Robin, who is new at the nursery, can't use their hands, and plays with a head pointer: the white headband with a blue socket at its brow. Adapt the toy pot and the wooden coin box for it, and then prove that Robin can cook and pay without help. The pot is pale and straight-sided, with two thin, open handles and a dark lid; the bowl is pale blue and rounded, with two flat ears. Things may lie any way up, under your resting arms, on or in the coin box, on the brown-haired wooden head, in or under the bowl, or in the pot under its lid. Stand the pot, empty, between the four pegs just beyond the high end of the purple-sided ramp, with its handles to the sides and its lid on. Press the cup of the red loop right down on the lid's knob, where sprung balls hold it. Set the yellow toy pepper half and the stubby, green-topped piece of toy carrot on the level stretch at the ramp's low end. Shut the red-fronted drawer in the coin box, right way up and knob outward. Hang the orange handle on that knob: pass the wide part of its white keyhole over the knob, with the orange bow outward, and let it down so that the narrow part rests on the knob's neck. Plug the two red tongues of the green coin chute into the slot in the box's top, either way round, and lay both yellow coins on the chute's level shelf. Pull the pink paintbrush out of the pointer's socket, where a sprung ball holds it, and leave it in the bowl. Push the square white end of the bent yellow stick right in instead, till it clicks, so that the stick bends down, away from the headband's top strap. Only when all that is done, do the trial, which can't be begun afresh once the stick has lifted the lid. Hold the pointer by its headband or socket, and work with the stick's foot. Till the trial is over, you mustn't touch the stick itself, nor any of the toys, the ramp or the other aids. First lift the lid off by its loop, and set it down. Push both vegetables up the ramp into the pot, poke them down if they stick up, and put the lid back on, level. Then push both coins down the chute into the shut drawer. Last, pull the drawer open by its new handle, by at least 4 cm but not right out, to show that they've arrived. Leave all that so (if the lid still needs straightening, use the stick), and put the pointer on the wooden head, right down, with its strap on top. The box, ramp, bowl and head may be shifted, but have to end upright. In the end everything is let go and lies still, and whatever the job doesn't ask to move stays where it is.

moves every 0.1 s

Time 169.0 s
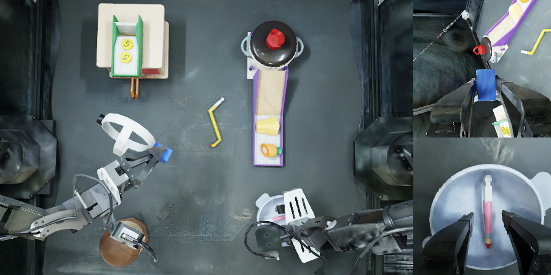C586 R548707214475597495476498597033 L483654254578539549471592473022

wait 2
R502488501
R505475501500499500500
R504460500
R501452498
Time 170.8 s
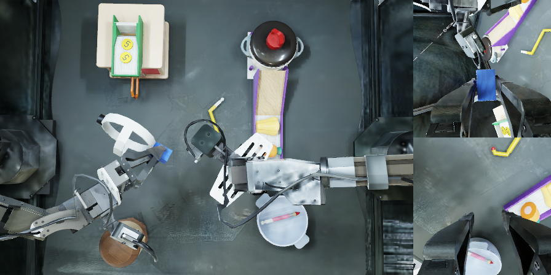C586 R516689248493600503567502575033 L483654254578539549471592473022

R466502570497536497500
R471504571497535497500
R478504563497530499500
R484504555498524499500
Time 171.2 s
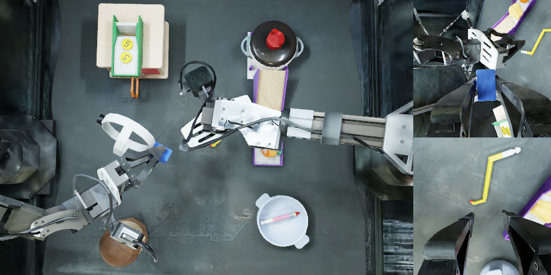C586 R508693270500600501590500543033 L483654254578539549471592473022

R489503537499516500500
R493504524499510501500
R494511513500505502500
R495516507500503503500
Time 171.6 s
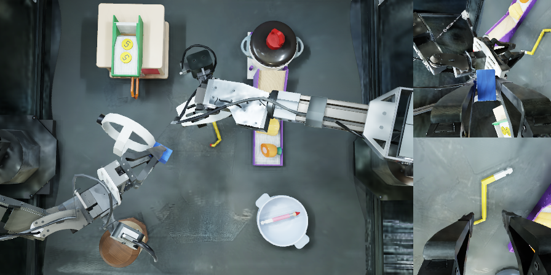C586 R506699276501600500595499533033 L483654254578539549471592473022

R496510507500502503500
R499502506
R500496506
R501495506
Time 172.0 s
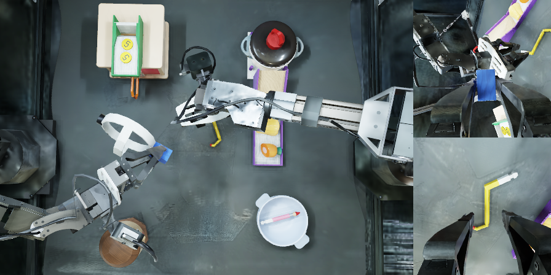C586 R506702276500600500595500532033 L483654254578539549471592473022

R500496505
R500495505
R500494506
R500495503
R499495502
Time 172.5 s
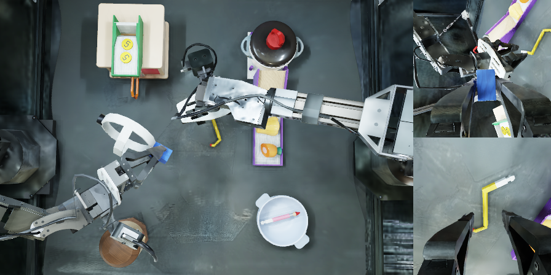C586 R506702278500600500595500531033 L483654254578539549471592473022

R499496500
R499496500
R499496499
R500498499
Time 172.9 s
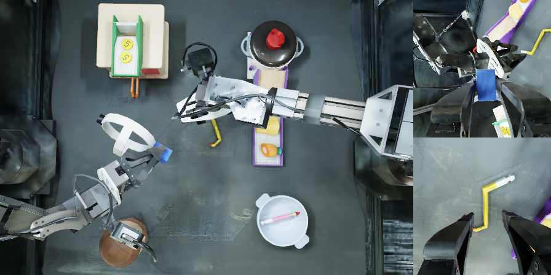C586 R506701278500600500595500531033 L483654254578539549471592473022

hold
hold
hold
R500513499
R500525497501499499500
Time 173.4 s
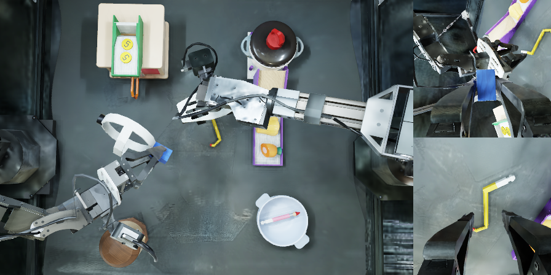C586 R506702278499600500595501531033 L483654254578539549471592473022

R500531498
R501533497
R502529496
R501524497
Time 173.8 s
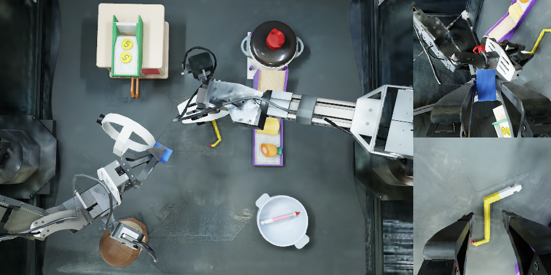C586 R505709278498600501595501531033 L483654254578539549471592473022

R501517496
R502513496
R502509495
R502509496
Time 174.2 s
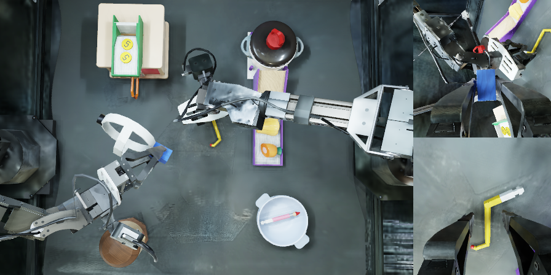C586 R505711278498600501595501531033 L483654254578539549471592473022

R501509496
R502508496
R500506496
R500504498
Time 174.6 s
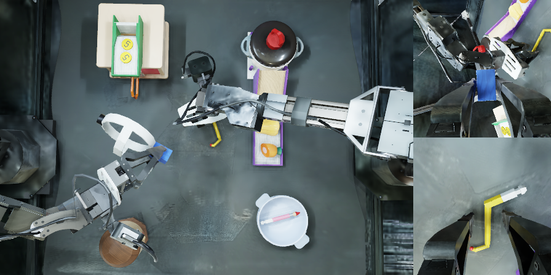C586 R506713277500600501595500532033 L483654254578539549471592473022

R500502500
hold
hold
hold
R500500501500500501467
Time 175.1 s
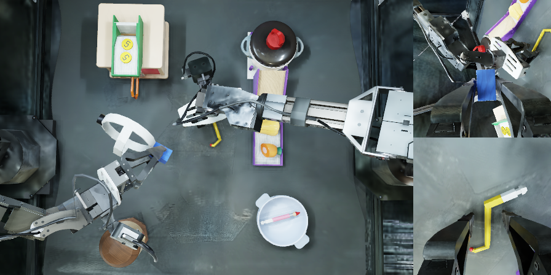C586 R506713277500600501595500532027 L483654254578539549471592473022

R500500500499500500467
R501500500500500500480
hold
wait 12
R499483500 L502499501501501500490
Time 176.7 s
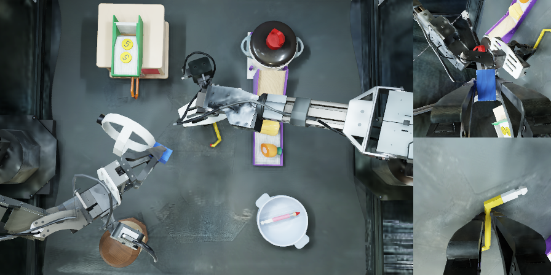C586 R506713277500600501595499532005 L483654254578539549471592473022

R499467501 L503498500
R497446501500498502496 L504497500503502501490
R493431502501496504496 L505495501503502501490
R492421504503485508496 L506495501503502500490
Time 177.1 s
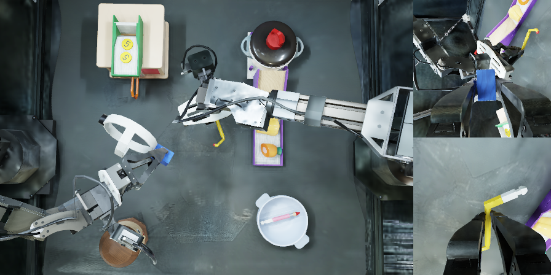C586 R507697277501600501593499536005 L484653253580538547469592476022

R494417505505474511496 L507495502503501500490
R497414506508467513496 L508495501504501500490
R500414506509465514496 L508495502504501501490
R505415504511465513496 L508494501504502501490
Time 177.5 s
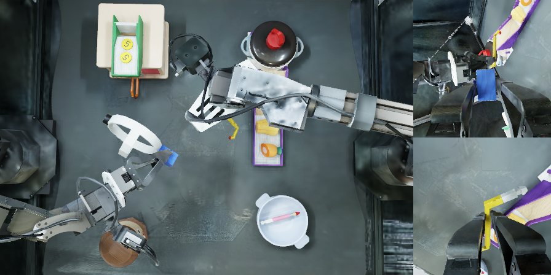C586 R508670278487599507570504571005 L486652253580537546468593481022

R509416504513465513496 L508494502504502500490
R515417502515465512496 L508494502504502500490
R518418501515466511496 L508494502505502501490
R519427496515468510496 L509494502505502501490
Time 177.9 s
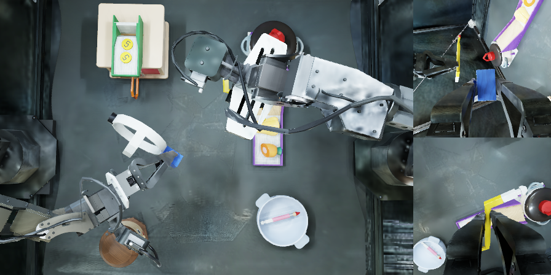C586 R515644279471595514532496595005 L489650252582536545467593487022

R519436492515471508496 L509493502505502500490
R511458473512473504496 L509493502505502500490
R504475456510475501496 L509492502505502500490
R500490437509474498496 L509493502505502500490
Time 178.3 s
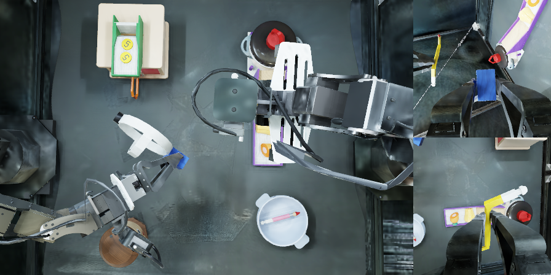C586 R520630269463591517500482598005 L491648252583534544465594494022

R500497426509473496496 L509493502505502500490
R504501425509473496496 L509493502505502500490
R508503429509474495496 L509493501505502500490
R506508446507480497496 L508494502505502501490
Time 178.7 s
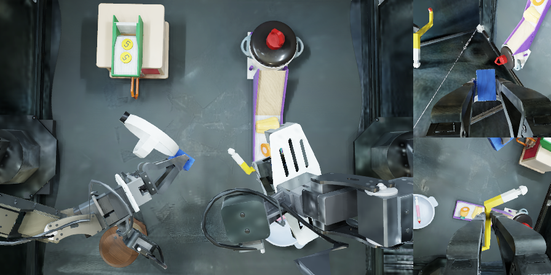C586 R522630244463592515469472591005 L494647251584532543465593500022

R503514461506485498496 L508494502505502501490
R494527481504491499496 L508494503504501500490
R488536493502495499496 L508493503504501500490
R485542502 L507494503504501500490
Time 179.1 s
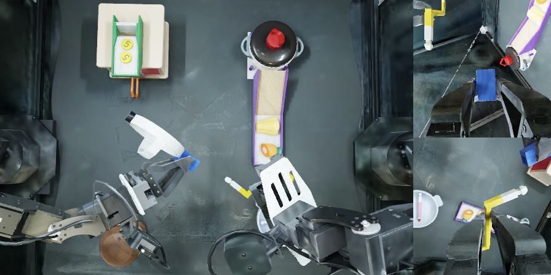C586 R521639237462591515459469585004 L496645251585531543464593506022

R484545505 L507494503504502500490
R487538507 L507495503504501500490
R490529506 L507494503504501500490
R489515506 L506495503504501500490
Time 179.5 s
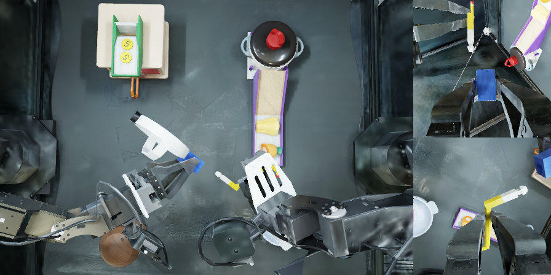C586 R518649240462591515458468585004 L498644250586529541463592511022

R485506508 L506494504503501500490
R488503507 L504496504
R490500503 L503497504
R493500500 L501497503
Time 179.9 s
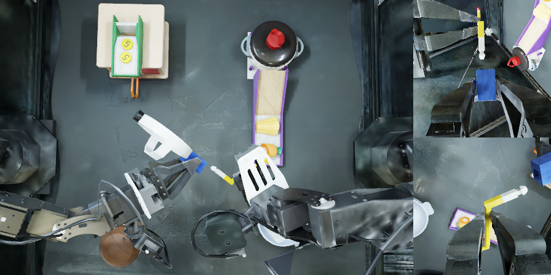C586 R516651242463592516458468585004 L499643250587529541463592514022

R493499499 L501498503
R495500500 L501497503
R497500501 L501498503
R498499500 L501498503
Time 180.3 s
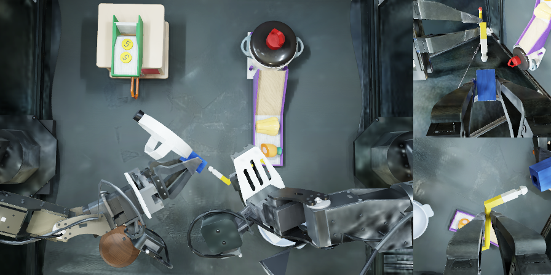C586 R515651242463592515458469585004 L499643251587529541463592514022

L501499501
hold
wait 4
R499499499499500500496
R498497497498501500496
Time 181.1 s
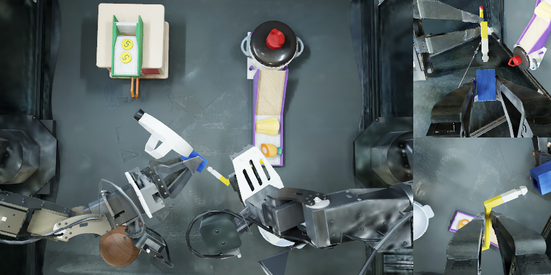C586 R514650241463592515458469585004 L499643251587528541463592514022

R498498498
R498499500
R498499503
R497498504
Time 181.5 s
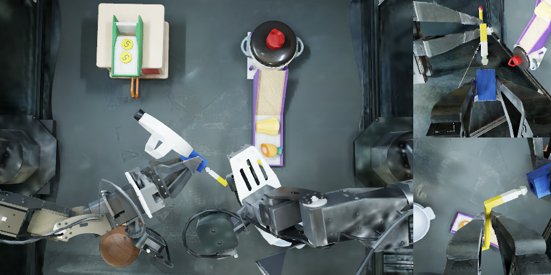C586 R513649241463592514459470586004 L499643251587528541463592514022

R496497504
R495496504
R494496505
R493496506
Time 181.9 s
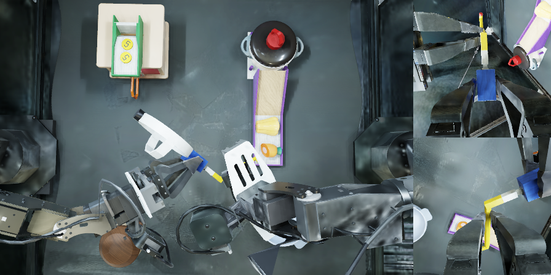C586 R511648243463592514459470586004 L499643251587528541463592514022

R492496507
R492496507
R492494507
R492495507
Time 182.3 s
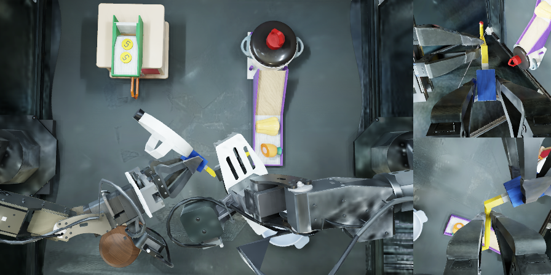C586 R508647246463592514459471586004 L499643251586528542463592514022

R493495506500500501496 L500501499
R494496507 L500501496
R496496505501500502496 L501502496500501500490
R495495506 L502502494
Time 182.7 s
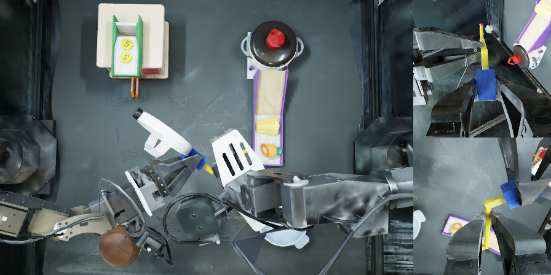C586 R507647247464592513458471586004 L499643252586528543463592513022

R495496505 L501502494
R496495505 L501502494
R496496504 L501502494
R496496505 L501502494
R496496504 L501502494
R496496505 L501503494
R496496504 L501502495
R496496503 L501502495
R496496505 L501502494
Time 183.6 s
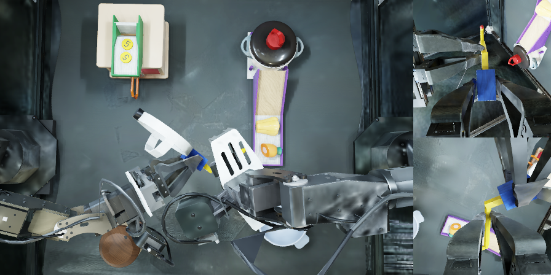C586 R507646247463592514458470586004 L499643252586528542464592513022

R497497503 L501502495
R498497503 L501503495
R497497503 L501502496
R498497503 L501502495
R497497503 L501502495
R497496504 L501502496
R499498501500500501514 L500501498
R500499499500500500512 L500500501499499500490
R501501499500500500508
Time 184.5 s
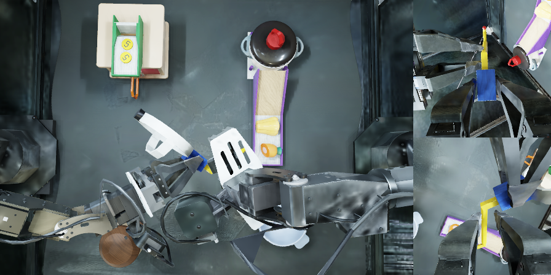C586 R506646247462592514458470586015 L500643251586528542463592513022

R502502498
R505494496 L499498501
R509487495
R513477494
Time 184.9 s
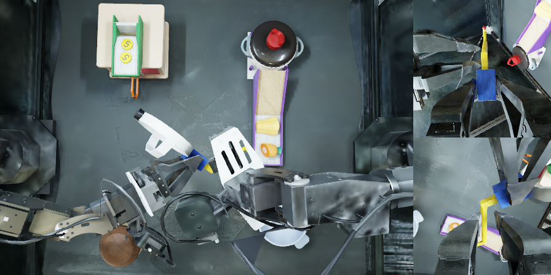C586 R507644248463592515459470586015 L500643251586528542463592512022

R515470493
R512476492
R509486492
R506494493
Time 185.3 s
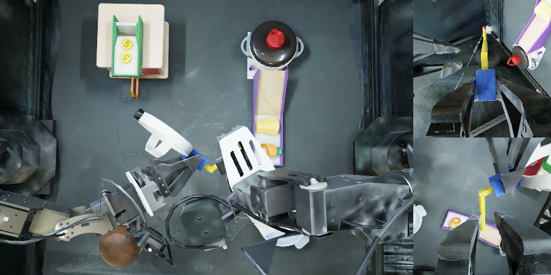C586 R509638247463592515459470586015 L500643252586529542463592512022

R504496494
R504495493
R505496494
R504497495
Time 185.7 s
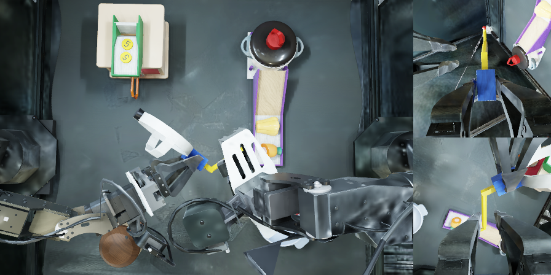C586 R510637246463592514459470586015 L499643252586529542463592512022

R503499497
R501501499
hold
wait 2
R510500503499502500500 L504504515492492500490
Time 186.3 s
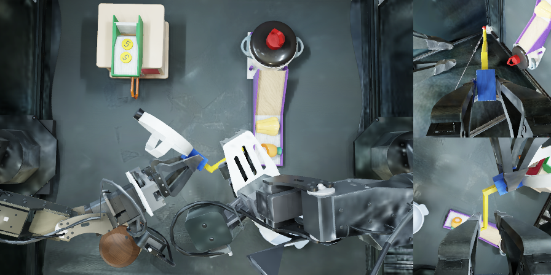C586 R511637246463592514458470586015 L500643252586529543464593510022

R520498505497504500500 L508508529483484500490
R530497507495506500500 L511515545474476500490
R535499508494508499500 L511520554470471500490
R541502510494510499500 L510524553468469499490
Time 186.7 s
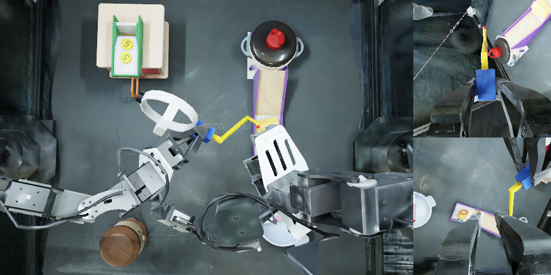C586 R521635247463592511463474589015 L503647266572543554468590472022

R546504511494511499500 L508526550466469498490
R549507509493510499500 L508526546466470497490
R550510509493510499500 L508525544466470496490
R549515508493511499500 L508525540465470495490
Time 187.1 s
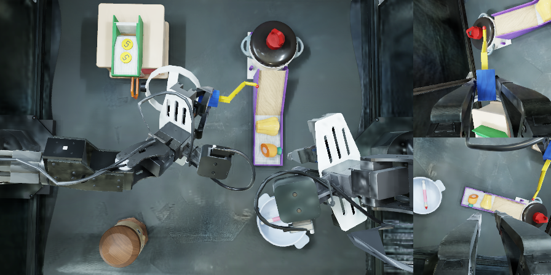C586 R539636249463592508474481595015 L505655282553563556491570429022

R548518507493511498500 L509522537465470493490
R547521505493511498500 L510520536465471492490
R546524504492511497500 L511519535465471491490
R545527503492511497500 L514515532466473490490
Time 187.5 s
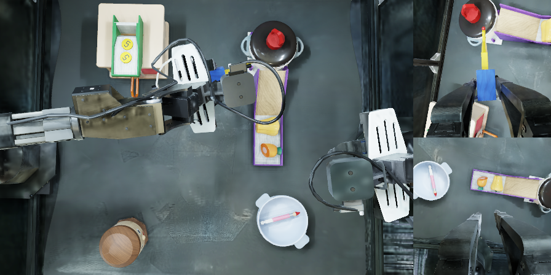C586 R556640250463593504485489598015 L509662294542580543528533410022

R543529502493511497500 L516512531468475489490
R537529501494510497500 L517512527475481491490
R533529500494509496500 L517511523481486492490
R526527501495508496500 L518515517490492495490
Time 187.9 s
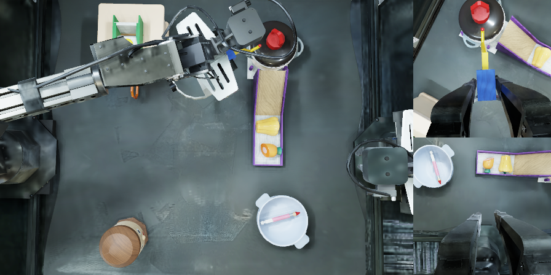C586 R570648250462593501495497600015 L514667303542586528551504414022

R522525500495507496500 L521519514496497497490
R513519500497505496500 L516512508
R505512500498503496500 L508504505
R500509501499502496500 L503498504
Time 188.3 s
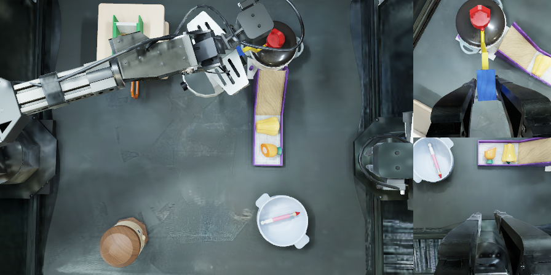C586 R575651250463593500499500600015 L518671304542587527552501415022

R498507501500502497500 L501498504
R498507502500501496500 L501498504
R498507501500501496500 L501498503
R498506501500501497500 L501498503
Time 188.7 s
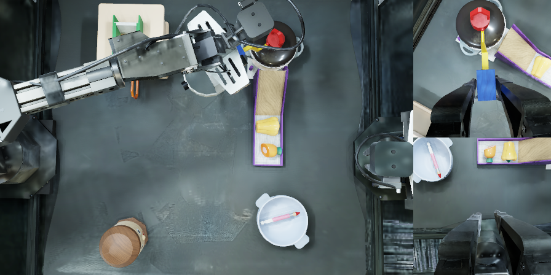C586 R575653250464593500500500600015 L518671305543586527552501415022

R499504501 L499499503
L500499502
hold
hold
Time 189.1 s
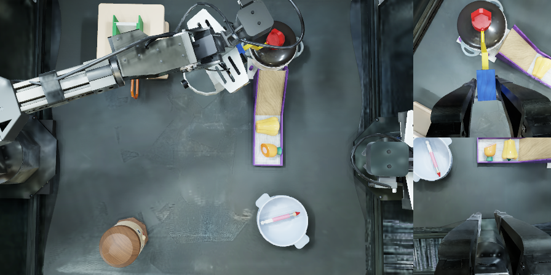C586 R575653250466594500500500600015 L518671305543586527552501415022

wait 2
L506499503
L512499507501501499490
L515501510
L516501511
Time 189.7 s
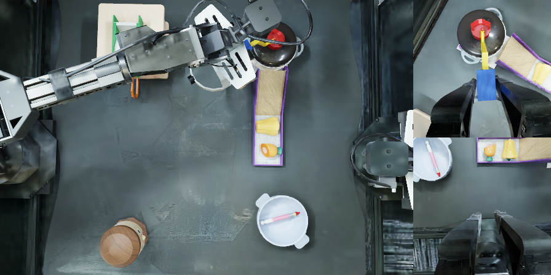C586 R575653250466594500501500600015 L523670308544585527551501414022

L516502511
L516501511
L510501507
L504501503
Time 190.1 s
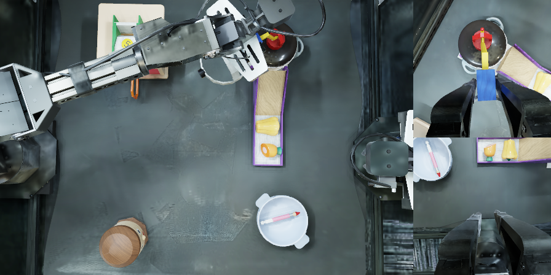C586 R575653250466594500501500600015 L527670311544585527551501414022

L500495501
L499490500
L499485500
L499483499
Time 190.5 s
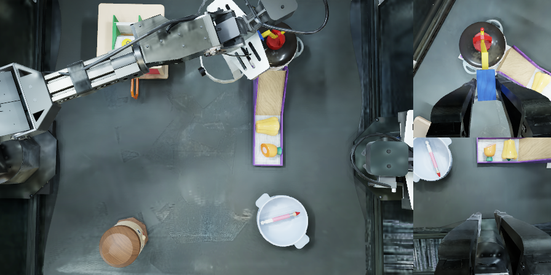C586 R575653250466594500501500600015 L527667311544586527551501414022

L499481500
L499481499
L499487500
L500494500
